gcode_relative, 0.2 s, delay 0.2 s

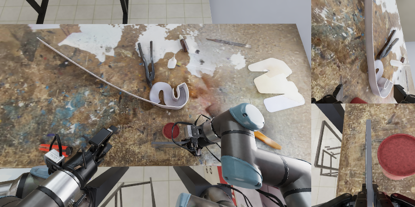R 269 -174 70, -24 34 -91, 97 0 -26, 12. L 301 106 203, 60 -35 -72, 62 -36 69, 88. Camera 294 -38 682, 25 -1 -97, -1 -100 1

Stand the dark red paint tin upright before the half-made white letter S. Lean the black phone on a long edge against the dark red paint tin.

T1 G91 G1 X1.5 Y-0.3 Z-1.0 A0.0 B0.0 C0.0 S0.0
